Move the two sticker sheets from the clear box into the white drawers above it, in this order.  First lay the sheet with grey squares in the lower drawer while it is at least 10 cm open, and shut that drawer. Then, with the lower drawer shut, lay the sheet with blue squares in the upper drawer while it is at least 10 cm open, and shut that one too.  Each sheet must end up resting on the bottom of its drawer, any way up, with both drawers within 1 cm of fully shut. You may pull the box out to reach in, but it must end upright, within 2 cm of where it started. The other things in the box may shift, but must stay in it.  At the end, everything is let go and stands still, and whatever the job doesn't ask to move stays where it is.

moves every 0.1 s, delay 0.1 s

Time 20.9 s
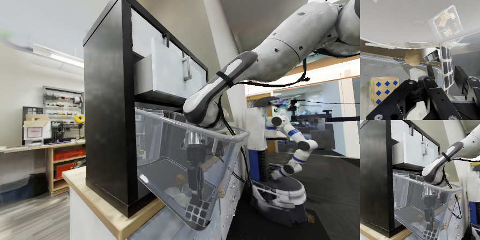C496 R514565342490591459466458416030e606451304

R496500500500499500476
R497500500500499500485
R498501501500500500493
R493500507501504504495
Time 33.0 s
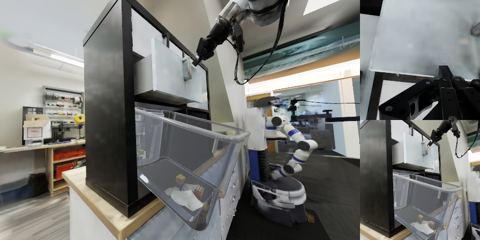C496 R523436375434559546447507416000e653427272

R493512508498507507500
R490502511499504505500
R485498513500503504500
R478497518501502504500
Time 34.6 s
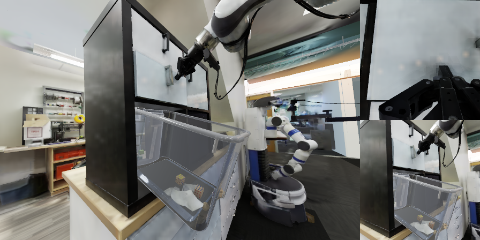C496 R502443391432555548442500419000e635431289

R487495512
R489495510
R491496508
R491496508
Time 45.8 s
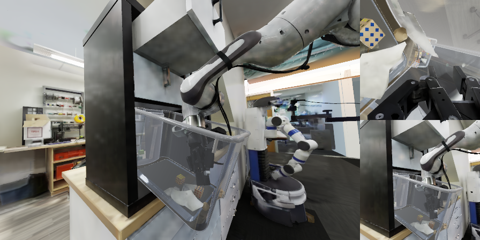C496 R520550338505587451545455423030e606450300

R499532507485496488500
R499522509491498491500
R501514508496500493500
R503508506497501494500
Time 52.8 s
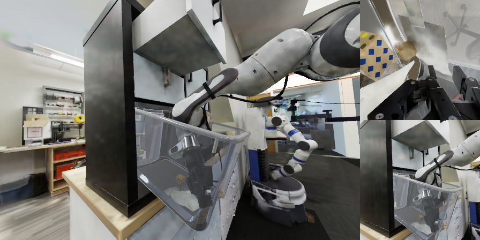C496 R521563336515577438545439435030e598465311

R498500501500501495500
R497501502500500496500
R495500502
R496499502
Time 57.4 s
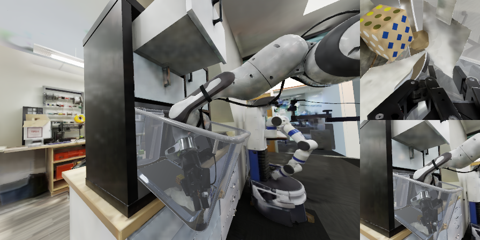C496 R517565336515577438558442442031e596469312

R499496501501483519500
R502489496500484516500
R504485493500489510500
R505485492500494505500
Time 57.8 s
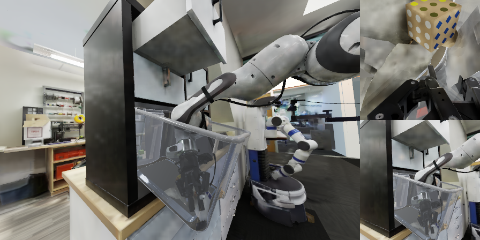C496 R514568340507581442578460453031e597467312

R506486491499496502500
R507486491
R506486491
R506486491
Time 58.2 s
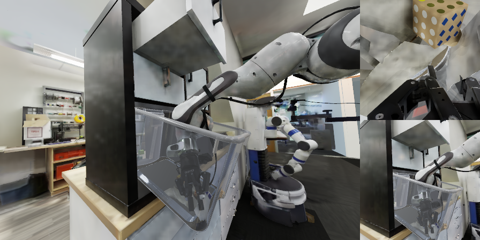C496 R514568340506582443581463455031e598465312

R506487492
R506490495
R506494497
R505498498
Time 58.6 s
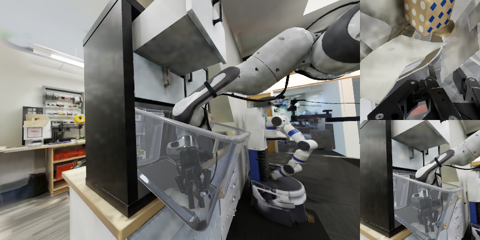C496 R514565338506582443582463456031e599463311

R503500499
hold
hold
R498501501
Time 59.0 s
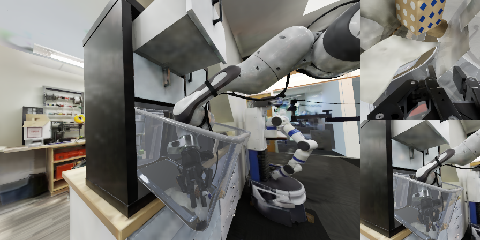C496 R515564337507581442582462457031e600463311

R498501501
R498501501
R498501501
R498501501
R498501501
R498501501
R500502505505504499494
R501503508509508498494
R502504511512511497491
R505504510514512497500
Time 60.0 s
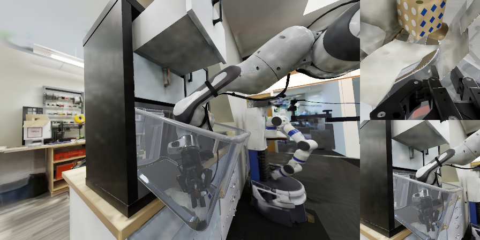C496 R515565339506583444580462453024e600462310

R506501505511509498500
R506499501508506499500
R506498500505504500480
R505499501504503500480
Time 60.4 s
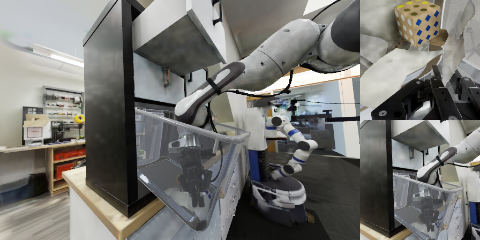C496 R515566341505587450576465446019e601459308

R505500501504503500483
R504500501503503500492
R503491501504502501500
R503483501504501502500
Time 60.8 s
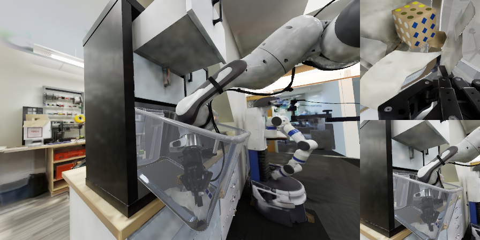C496 R516565341504588452575466444002e602458307

R502475503504500504500
R502471504505499505498
R504466506508498507498
R505462507511497509498
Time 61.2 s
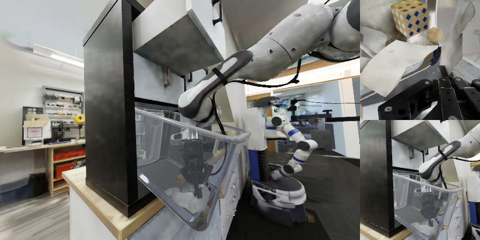C496 R516559342500590456576471442002e605453304

R506463506512496510498
R507465504511495510498
R508477502507496507498
R507489500504496504498
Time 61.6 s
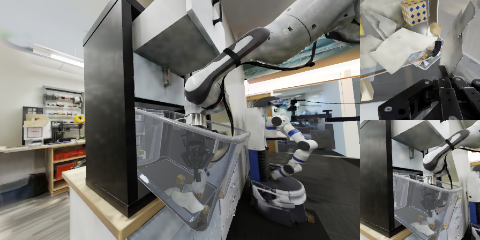C496 R516549345493594466578484440002e611445300

R505499500502497502499
R502504501501497501498
R500504501500497501499
R499503502500497501499
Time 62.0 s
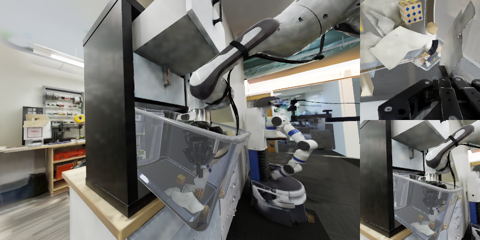C496 R518545344491595469579488440002e615442298

R498501502
R497501502
R497501501
R497501501
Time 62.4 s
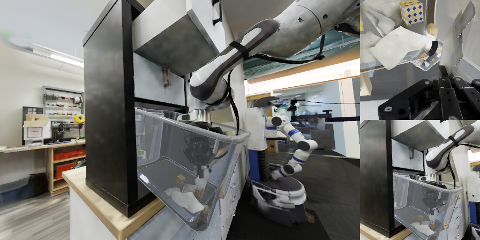C496 R518546345491595469581488442002e615442298

R497501501
R497501501
R497501501
R497501501
R497500501
R497499501
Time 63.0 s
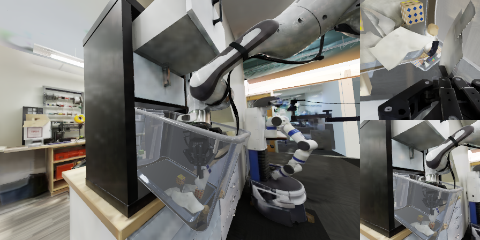C496 R518546345491595469581488442002e615442298

R498499500
hold
hold
hold
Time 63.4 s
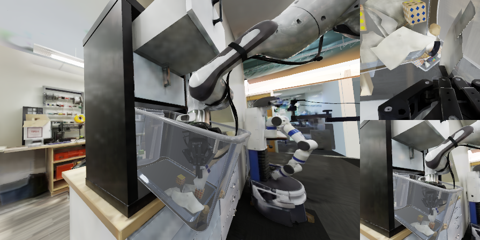C496 R518546345491595469581489442002e614443298

hold
R499486503506502507499
R498472508512503513499
R502453509519504520499
R511438505523504524499
R528427496525505523499
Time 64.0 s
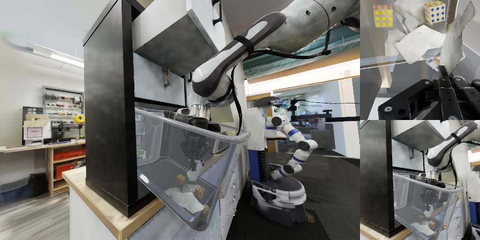C496 R512539351478596482579507439002e620439294

R542422489526505520499
R558422480525506516499
R568424473523507513499
R573426467520507511499
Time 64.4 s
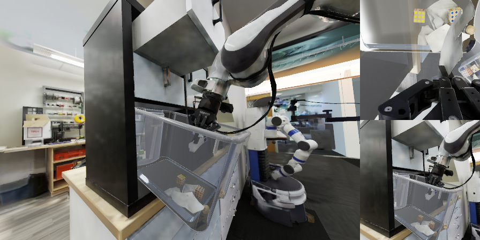C496 R518515352458590508571539441002e641429282

R576427464518507510499
R574426466516507510499
R571426469515506510499
R563424472514506509499
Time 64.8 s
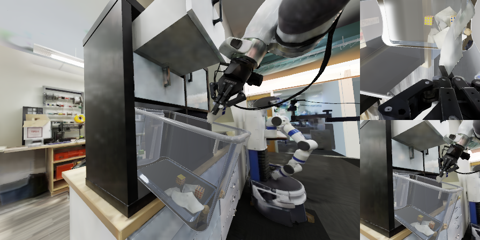C496 R535490345448582525562556445002e667428267

R558423475512505508499
R550421479511505507499
R543419483510504507499
R536417487509504506499
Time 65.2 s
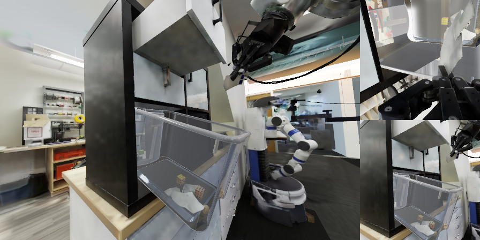C496 R548463338440572535553569451002e686435255

R530414490508504505499
R526413494507504504499
R522412497507504503499
R518411501507504503499
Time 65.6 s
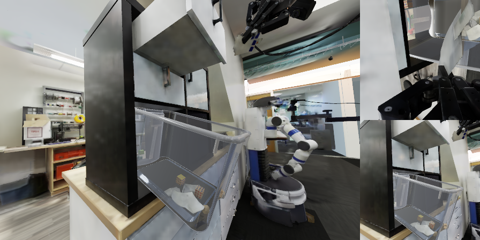C496 R556439335434564540547576456002e694440250

R515410504507504502499
R508411509507504502499
R501412514507503501499
R486418521507502500499
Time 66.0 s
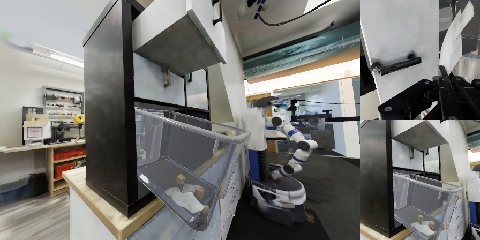C496 R561410333430556544541583461002e693439251

R474423526507501498499
R457436532508500497499
R445446537508499496499
R435462540507498494499
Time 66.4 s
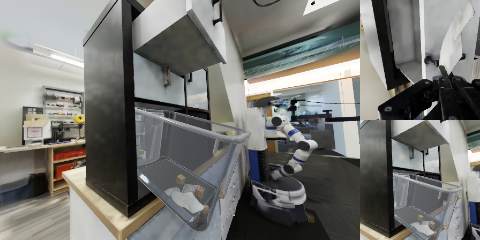C496 R556384339428549548537587467002e679432259

R431473541507497493499
R430484540507496493499
R431491539507495492499
R433500537506494492499
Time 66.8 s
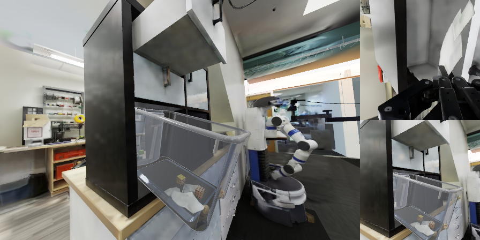C496 R537378351428550548542587473002e659427272

R436506536506494492499
R439513533505493492499
R443519530504492492499
R450524526502492493499
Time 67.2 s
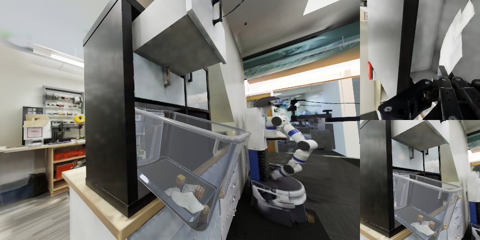C496 R518383361429553547550584480002e640429283

R456528524501492493499
R465531521499493494499
R471532520497494495499
R479533517494497495499
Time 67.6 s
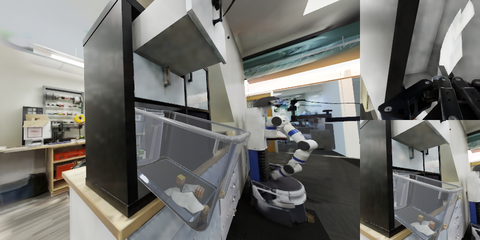C496 R504394368430558541558580485002e626434291

R484533514491498496499
R489532510488500497499
R493531508485502498499
R497529505483505500499
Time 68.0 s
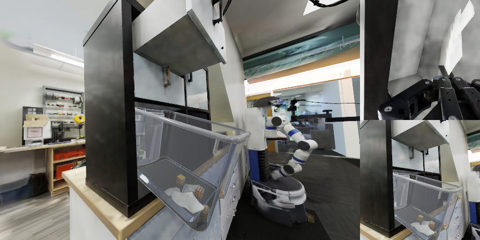C496 R498404371432564535561576480002e620438295

R500528503481508501499
R503526501481509502499
R505526499480510502499
R506519498485508501499
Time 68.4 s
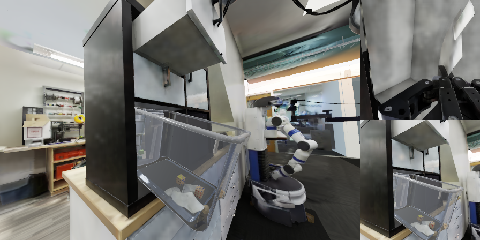C496 R496413372433569528560572466002e618440298

R508511497490505500499
R509504496494503500499
R509501496496502500499
R509501496496502500499
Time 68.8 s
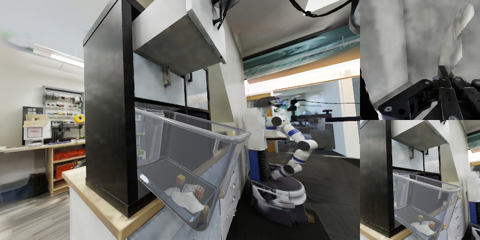C496 R495417373434571525557569456002e619440298

R509501496496502500499
R508501497497501500521
R506501498498500500521
R503492499504497499519
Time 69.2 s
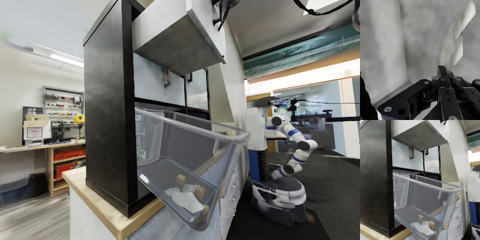C496 R497417372434571524556568453008e620439297

R500484501510494498510
R499475502516492498500
R499468505521491498500
R501464506523492499500
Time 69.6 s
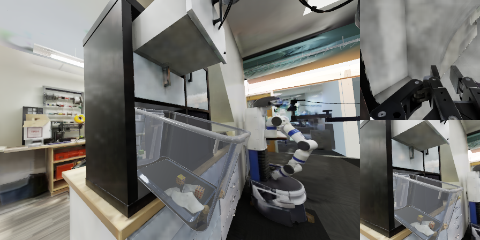C496 R498414370433570524558570458023e621438297

R502462505523494499500
R502465504520496500500
R501466503517498502500
R498476504513499502500
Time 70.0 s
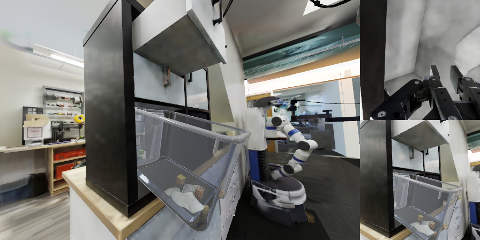C496 R501403370432566532561575476023e621438296

R496485505510499501500
R494492506508500500500
R493495507507500500500
R493496507507500500500
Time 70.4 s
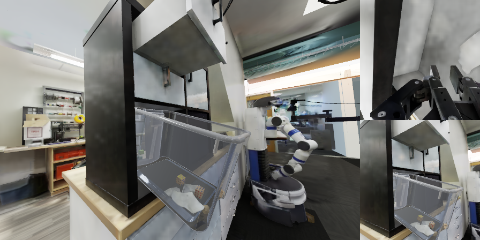C496 R502400369431564534560577479023e622437295

R493496507506500500500
R493497506505500500500
R494498505503500500500
R496498505
